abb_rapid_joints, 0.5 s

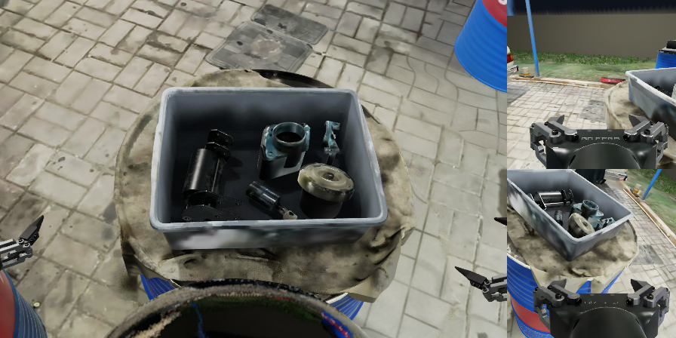R joints -147 34 113 125 45 -19 -48, 348 -388 164, 68 41 -61, 67 -69 28, 101. L joints 109 -61 -75 -134 -43 34 23, 424 338 148, 92 -27 -28, -27 -96 1, 102. Camera -1 4 848, 58 -6 -81, -3 -100 5
T_ROB_R: MoveAbsJ [-147.2,34.4,112.6,124.5,45.0,-19.3,-48.4], vmax, fine, tool0;
T_ROB_R: g_MoveTo 101.3;
T_ROB_L: MoveAbsJ [109.5,-60.9,-75.1,-133.6,-43.2,33.5,22.6], vmax, fine, tool0;
T_ROB_L: g_MoveTo 101.8;

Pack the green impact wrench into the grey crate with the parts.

T_ROB_R: MoveAbsJ [-147.8,7.3,115.1,123.0,31.0,-14.1,-51.9], vmax, fine, tool0;
T_ROB_R: g_MoveTo 95.5;
